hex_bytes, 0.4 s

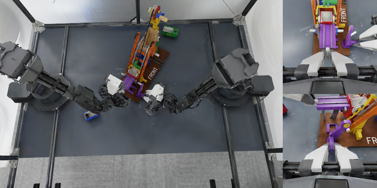R 3 933 283, -75 50 44, 51 2 86, 10. L -111 873 291, 35 72 59, 86 0 -50, 11. Camera 968, -1 95 30, 100 1 0

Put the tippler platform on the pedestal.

800800800800800800FFF7FB7F8803800800800FFF
